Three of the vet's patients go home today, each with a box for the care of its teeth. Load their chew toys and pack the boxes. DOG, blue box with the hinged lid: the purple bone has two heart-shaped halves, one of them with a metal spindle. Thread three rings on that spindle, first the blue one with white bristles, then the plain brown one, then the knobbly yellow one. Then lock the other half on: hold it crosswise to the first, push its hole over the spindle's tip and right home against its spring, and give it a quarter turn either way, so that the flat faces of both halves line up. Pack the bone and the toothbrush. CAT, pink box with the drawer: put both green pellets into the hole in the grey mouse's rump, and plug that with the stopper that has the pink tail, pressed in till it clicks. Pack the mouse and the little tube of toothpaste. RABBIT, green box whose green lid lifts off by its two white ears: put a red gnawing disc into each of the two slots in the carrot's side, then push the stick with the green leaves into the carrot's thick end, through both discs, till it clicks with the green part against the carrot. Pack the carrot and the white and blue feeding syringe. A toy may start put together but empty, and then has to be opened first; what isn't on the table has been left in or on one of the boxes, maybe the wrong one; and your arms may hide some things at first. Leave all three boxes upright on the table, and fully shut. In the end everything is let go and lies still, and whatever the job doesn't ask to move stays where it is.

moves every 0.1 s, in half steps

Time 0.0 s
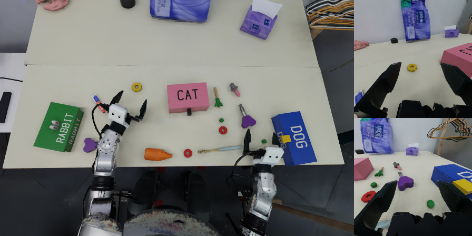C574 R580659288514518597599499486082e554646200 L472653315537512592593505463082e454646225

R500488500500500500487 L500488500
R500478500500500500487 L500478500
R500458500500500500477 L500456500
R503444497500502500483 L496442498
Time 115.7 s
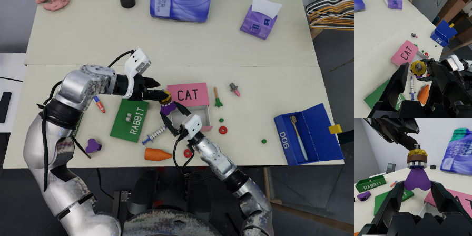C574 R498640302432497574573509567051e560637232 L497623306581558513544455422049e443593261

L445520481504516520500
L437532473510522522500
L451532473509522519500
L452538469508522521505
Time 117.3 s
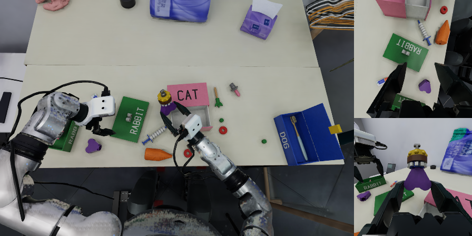C574 R498640302432497574573509567051e560637232 L458645286547588495514487402058e429592243

L442540469507524523500
L445536470506520520500
L445536470509522519505
L440540468508522521505
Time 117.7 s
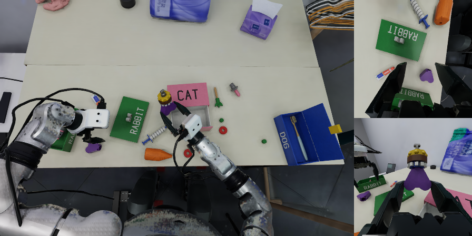C574 R498640302432497574573509567051e560637232 L448651281536593494503493400061e428591240

L446536469506520520500
L453532472505520518500
L456530475504516515500
L456528475504514515500
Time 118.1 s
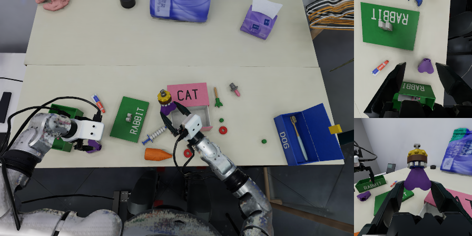C574 R498640302432497574573509567051e560637232 L441656277526596494492497400062e427591236

L465522481503510512500
L468518483502508510500
L474518484500506509500
L474516486500504509500
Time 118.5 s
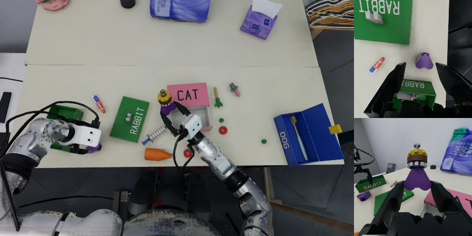C574 R498640302432497574573509567051e560637232 L437658275521598496486499401062e426590235

L475514486500502509500
L478512485499502506500
L478512485499502506500
L479514484499504506500
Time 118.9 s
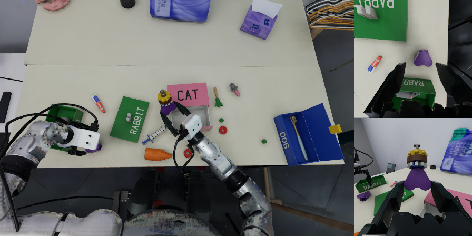C574 R498640302432497574573509567051e560637232 L435660274518598497483500401062e426590235

L480512486
L484508488
L486506491
L488504492
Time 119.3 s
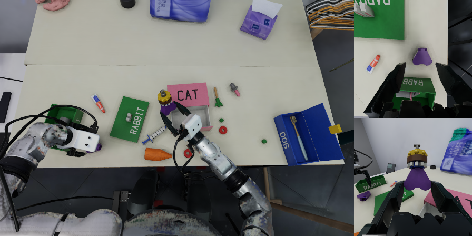C574 R498640302433497574573509567051e560637232 L434660274517599497482500402062e426590234

L488506492
L489506491
L490504493
L495502496
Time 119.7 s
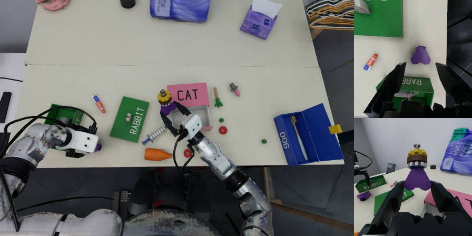C574 R498640302433497574573509567051e560637232 L433661273516599496483499402062e426590234

hold
hold
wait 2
L500512500
L502524501
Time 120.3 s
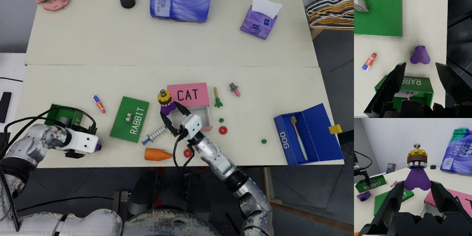C574 R498640302433497574573509567051e560637232 L432662272516599496483499401062e426590234

L502522501
L501520503
L501520503
L502522501
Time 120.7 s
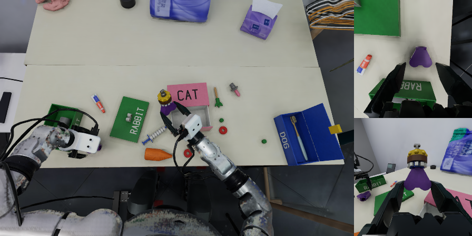C574 R498640302433497574573509567051e560637232 L432666273516599496483499401062e426592236

L502520501
L502518501
L502514501
L500514500
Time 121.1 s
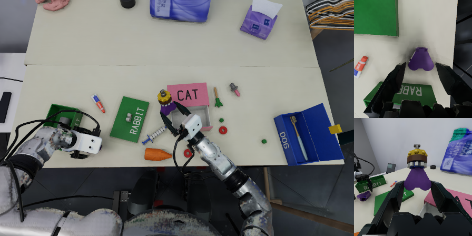C574 R498640302433497574573509567051e560637232 L433669272516599496483499401062e426593237

L502514501
L502510501
L502506501
L500502500498502499493
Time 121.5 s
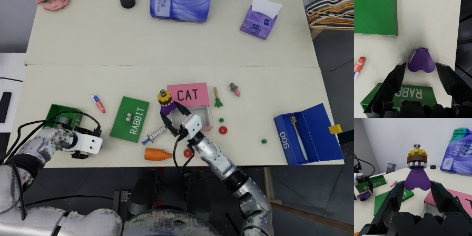C574 R498640302433497574573509567051e560637232 L432670273516599496483499401061e426594238

L502502501498502499493
L503502499498502499495
hold
hold
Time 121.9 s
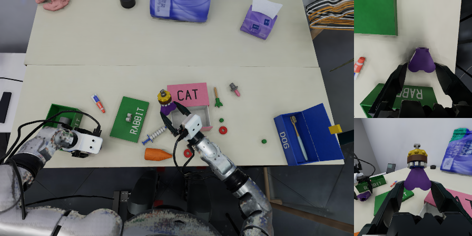C574 R498640302433497574573509567051e560637232 L433670273516599496483499401055e427594238

hold
L502500501500500500460
L500500500500500500460
L500500500500500500460
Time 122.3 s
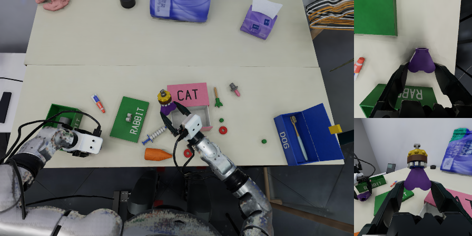C574 R498640302433497574573509567051e560637232 L433670273516599496483498402051e427594238

L502500501500500500460
L502500501500500500460
hold
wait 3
R504498495494494499490 L500490500
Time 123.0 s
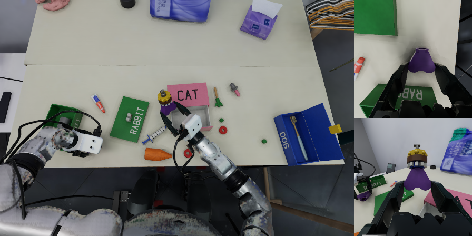C574 R498640302432497574573509568051e561636232 L433670273516599495483498401050e427594238

R506494492487490499490 L500482500
R509486484477482498490 L499464502
R511482481470478499490 L497450505
R512482475463474498490 L514442513510506498490
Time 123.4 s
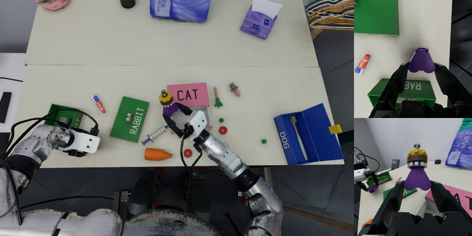C574 R500638299425509566566517573051e566632233 L432664273514599495482498402050e426591236

R511480472461474498490 L530440521514510498490
R512482475463476498490 L548442529521516497490
R511482476467478500490 L557446535525520498490
R510486483473482501490 L549454532522518499490
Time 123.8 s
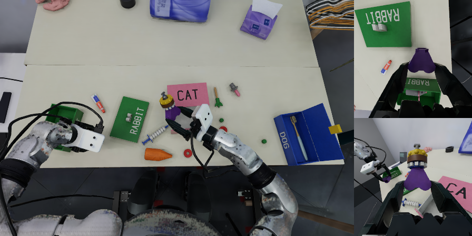C574 R501635294417522551556530577051e571624236 L440655277517598505473509404050e426588232

R514486484474482499490 L550454534524518500490
R516484485472482498490 L551450537526520501490
R518486489474486499490 L549454533524518500490
R515486487473486501490 L550454534524518500490
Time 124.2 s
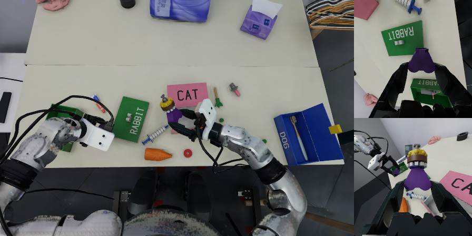C574 R503633291412530537547541578051e573618238 L449648282518597515463521410050e427588232

R517484486473486501490 L553450538527520499490
R518484489476486500490 L549454536527518499490
R519484487474486499490 L552452535527518499490
R517484486472484498490 L555450539527520499490
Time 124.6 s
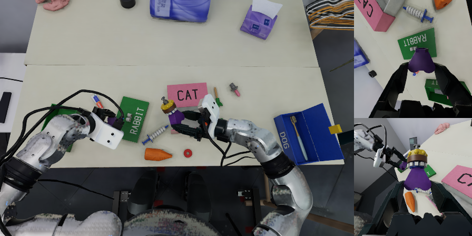C574 R505631288410536523540551576051e573613241 L457641288521594527454534418050e427588234

R517486488472486498490 L552452535524520500490
R517488486472486498490 L550450534524518500490
R518486484470486499490 L553446538529518500490
R516486485473486501490 L549450536527518499490
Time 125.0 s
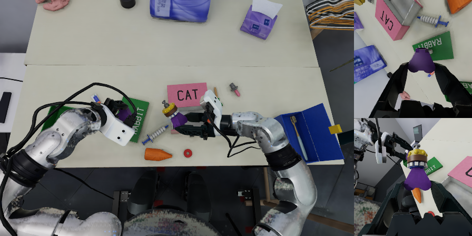C574 R507628285409540508533561572051e571608244 L467634294525590536444544430050e428589238

R513488491478490501490 L549450536527518499490
R514492493483492499490 L553446538529520500490
R512492497487494499490 L547446537527516499490
R509494500491498500490 L545446536527514499490
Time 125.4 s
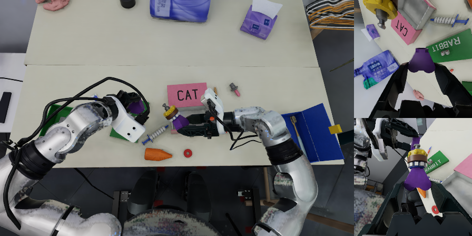C574 R508627283409542498529567568051e570605246 L476627299530584545437553443050e430589243

R507494503 L543448535525514498490
R506494505 L541450534525514498490
R504494506 L527460528519510498490
R504494506 L527466519516508499490
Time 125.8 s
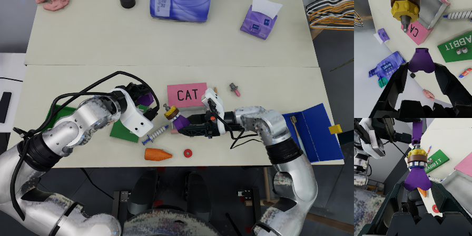C574 R508627283409541497529569567050e569605246 L483622303534579550433558454050e432590248

R503494503 L526468514516508499490
R503494503 L527470513514508498490e508510517
R502496501 L524474511512506497490e507510514
R502496501 L520476509512504497490
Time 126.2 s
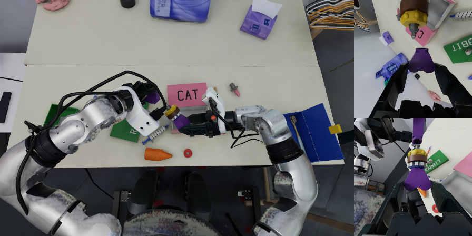C574 R509627283409541498530569566050e569604247 L487620305537577552431560460050e433591251

L513474510512502499490
L514482504510502498490
L514484498507502499490
L513488495507502499490
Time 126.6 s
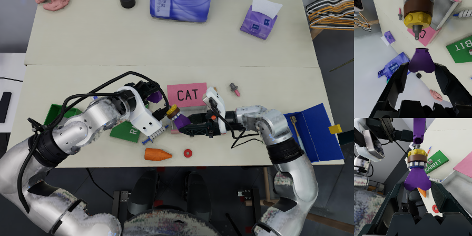C574 R509627283409541498529569566050e570604246 L489619305537576554431561461050e434591251

L512488497505502498490
L508486502505502498490
L505486503
L503486503
L503486503
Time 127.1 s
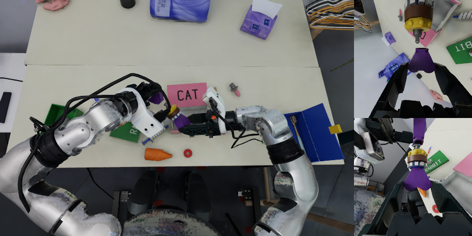C574 R509627283409541498529569566050e570604246 L489619304537576554431561462050e434591252

L505486504
L503488503
L501490503
L499494502
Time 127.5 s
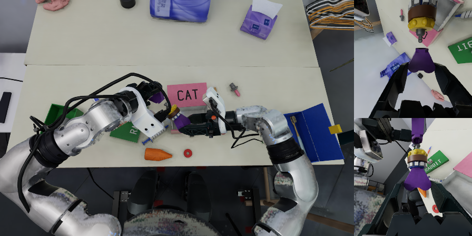C574 R509627283409541498529569566050e570604246 L490618304538575555431562463050e434591252

hold
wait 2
L501498498
L504498495
L505498494503500499490
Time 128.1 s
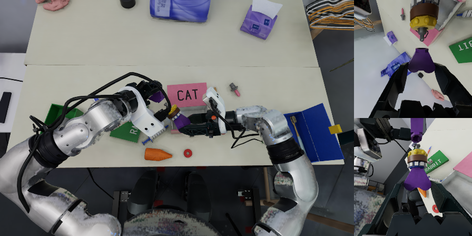C574 R509627283409541498529569566050e570604246 L490617304538574556431563463050e434591252

L509498491
L505500494
L503500497
L503502497
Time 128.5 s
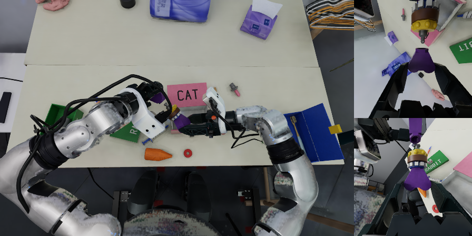C574 R509627283409541498529569566050e570604246 L491617304538573556432563464050e434591251

L502502496
L503502497
L503502497
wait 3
L500502500
L501504503
L501504503
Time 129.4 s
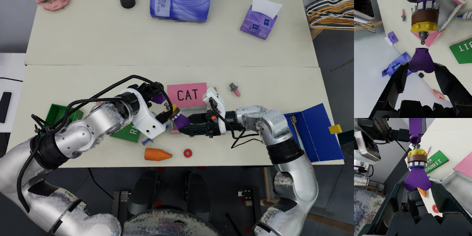C574 R509627283409541498529569566050e570604246 L491617304538573556431563465050e434591252

L500506504500502500490
L498504504
L497506503
L497506501
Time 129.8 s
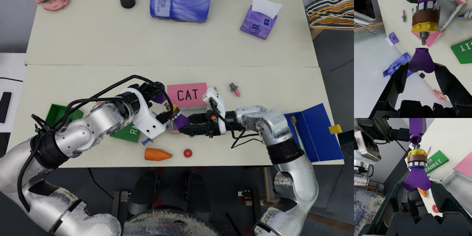C574 R509627283409541498529569566050e570604246 L492617304539573556431564466050e434591252

L497506501
L497504501
L497504501
hold
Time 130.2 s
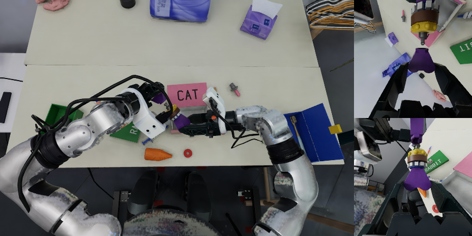C574 R509627283409541498529569566050e570604246 L491617304539573556431563465050e434591252

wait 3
L501502498
L503502497502500501490
L507504494
L510506492
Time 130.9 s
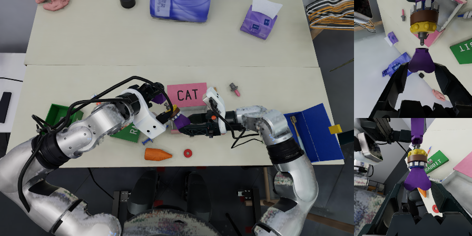C574 R509627283409541498529569566050e570604246 L491618304538573557431563465050e434591252

L512506488
L514506489
L512506488
L511506490
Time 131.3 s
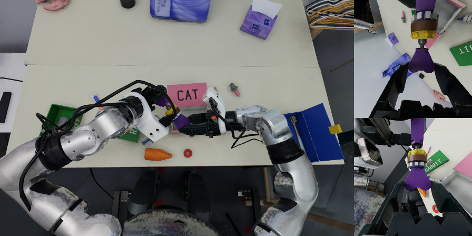C574 R509627283409541498529569566050e570604246 L493619302539573557431564465050e435592252

L509506491
L509506491
L508504493
L506504496
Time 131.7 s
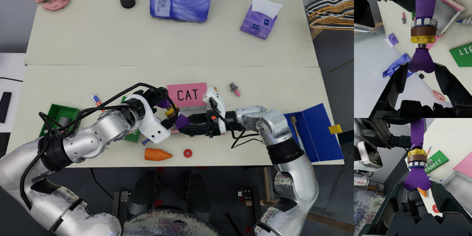C574 R509627283409541498529569566050e570604246 L494619301539573557431564465050e435592253

L503502497
L503502497
L503502497
L503502497
hold
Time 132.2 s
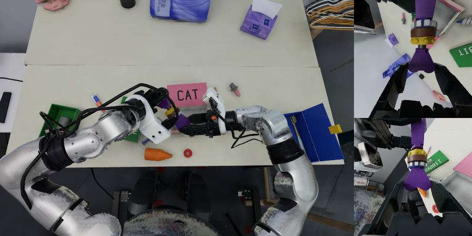C574 R509627283409541498529569566050e570604246 L494619301539573556431563465050e435592253

hold
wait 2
L502502496
L504502495
L508504493498498499490
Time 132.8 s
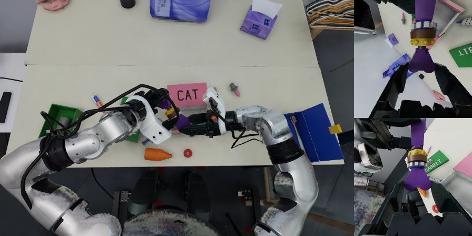C574 R509627283409541498529569566050e570604246 L495620301538573557431563465050e435592253

L511508490
L509506491
L508504493
L509504491497500501490
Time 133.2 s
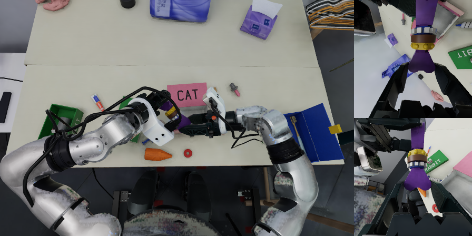C574 R509627283409541498530569566050e570604246 L495620300537573557432563463050e436592254

L508504493
L505502494
R497498501 L507502494
R497498501 L507502494
L505502494
L505502494
L507502494
L507502494
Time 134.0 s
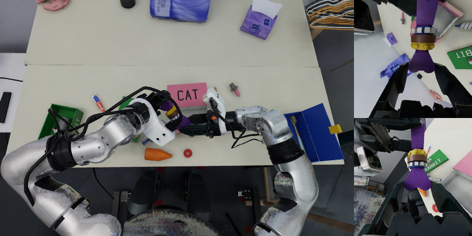C574 R509627283409541498530569566050e570604246 L495621300536574557432563462050e436592255

L504500495
L504500495
L504500495
L503500497
L503500497
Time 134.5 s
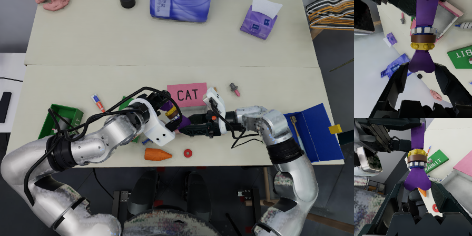C574 R509627283409541498530569566050e570604246 L495621300536574557432563462050e436592254

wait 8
L503500499508506493490
R499498502499500502490 L504498500518510484490
R499498502498498504490 L505498498526516477490
R499496502495498506490 L506498496530518474490
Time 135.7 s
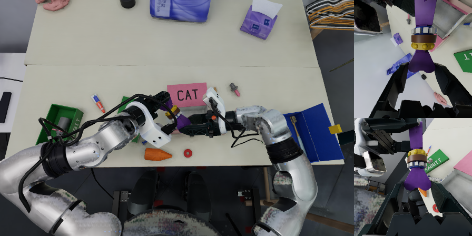C574 R509628283409540497529571565050e569605247 L496621300546563562437573473050e433593250

R500496500495496506490 L507496494530520472490
R500496500496496505490 L508496497531520470490
R500496500496496505490 L509498495531520470490
R501498498496498505490 L507498494531520470490
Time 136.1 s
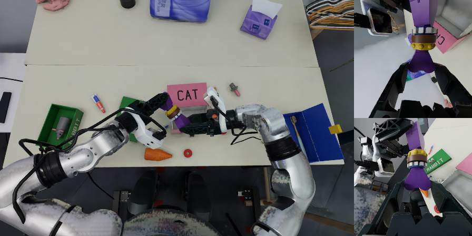C574 R509627283407537494526573563050e568605247 L496620301562541567451587493050e429595244

R499496497496496505490 L505498494530520472490
R498498499496496505490 L505498494532520473490
R499500497493496506490 L505500494532520473490
R499498497493496506490 L503500495532520473490
